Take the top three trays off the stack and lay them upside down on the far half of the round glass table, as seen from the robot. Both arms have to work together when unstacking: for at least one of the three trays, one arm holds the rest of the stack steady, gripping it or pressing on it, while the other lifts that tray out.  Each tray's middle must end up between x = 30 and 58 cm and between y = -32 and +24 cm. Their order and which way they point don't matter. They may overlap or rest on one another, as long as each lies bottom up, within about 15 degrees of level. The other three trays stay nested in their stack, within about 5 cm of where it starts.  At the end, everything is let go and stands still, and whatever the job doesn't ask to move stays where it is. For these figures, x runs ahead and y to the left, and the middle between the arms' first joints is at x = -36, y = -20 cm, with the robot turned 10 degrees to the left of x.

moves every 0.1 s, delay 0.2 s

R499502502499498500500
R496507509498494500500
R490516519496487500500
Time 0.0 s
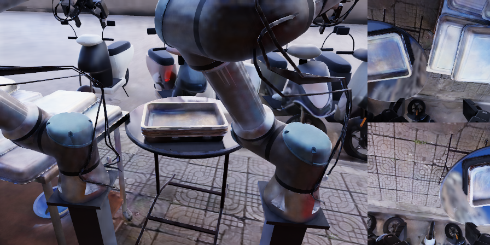C529 R609538480505588547401500511088 L423537501504588548401498511088

R482526532493479499500
R471539544491470498500
R457553555488462498500
R440567563486455497500
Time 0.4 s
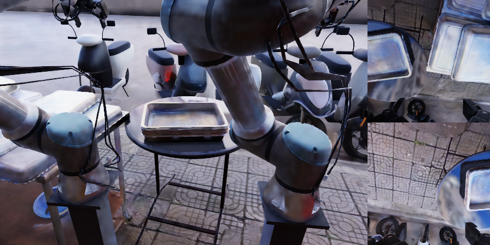C529 R607541484501590544400500502088 L423537501504588548401498511088

R421581568484448496500
R433566553488459496500
R417576550487455495500
R401587544487451494500
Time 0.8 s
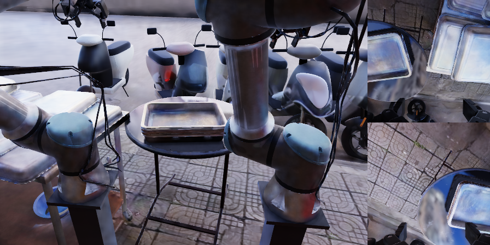C529 R592559500488595530407500462088 L423537501504588548401498511088

R418571533490461495500
R400584527488455494500
R386595517488452494500
R406577511490461495500
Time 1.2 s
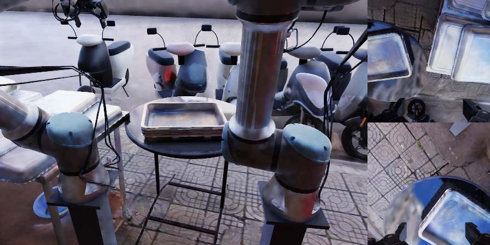C529 R571577510484598515427498432088 L423537501504588548401498511088

R394588501490457494500
R422564497493469495500
R410575487492464494500
R403582477491462494500
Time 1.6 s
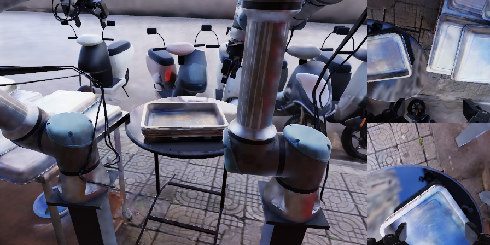C529 R549595512485599502451495413088 L423537501504588548401498511088

R422567479493469495500
R419570472493468495500
R426567468493469495500
R432562467494471495500
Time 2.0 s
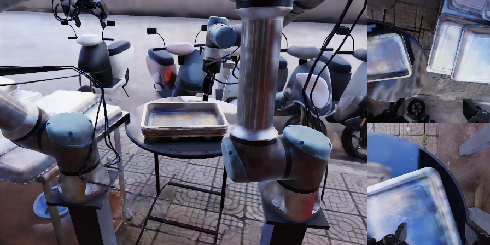C529 R526615507491599491481489402088 L423537501504588548401498511088

R446551471495477496500
R464535480497484497500
R478521488498491498500
R489511494499495499500
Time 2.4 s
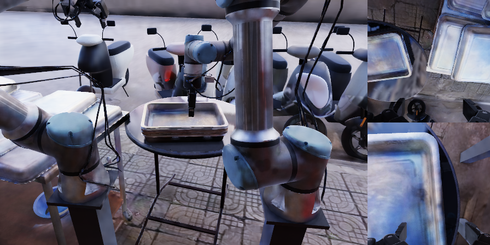C529 R513627501497599485500485401088 L423537501504588548401498511088

R494505497
R497502499
R498501500
hold
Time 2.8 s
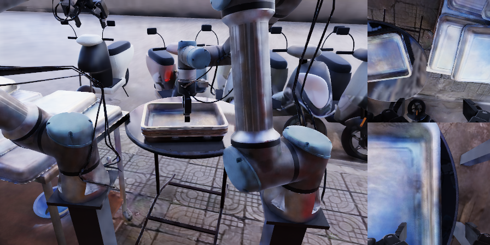C529 R509631498499599484506484401088 L423537501504588548401498511088

hold
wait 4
R500505498500500500465
R501511496500500500465
R501516494500500500465
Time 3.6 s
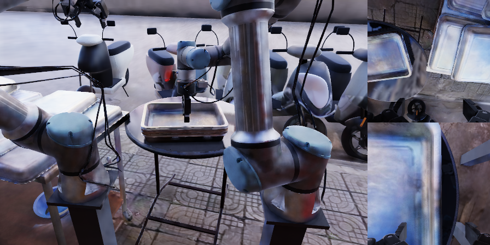C529 R508632499499599484506484401088 L423537501504588548401498511088

R501520492
R501522493500500500477
R501524495500500500491
R501524497
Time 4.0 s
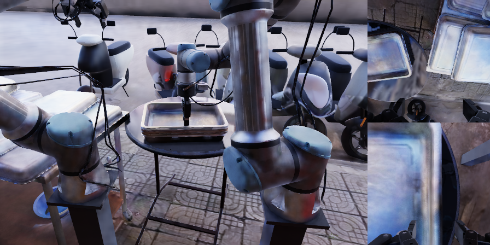C529 R508635498499599484507484401053 L423537501504588548401498511088

R501525498
R501525498
R500521498
R500517498
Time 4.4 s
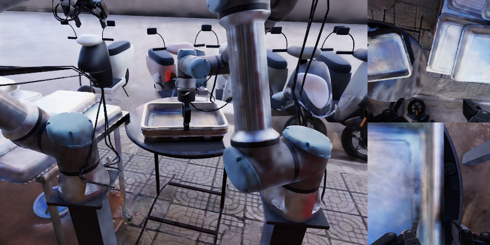C529 R509640497499599484507485401053 L423537501504588548401498511088

R500511499
R500506499
R501503499500500500460
R501501498500500500460
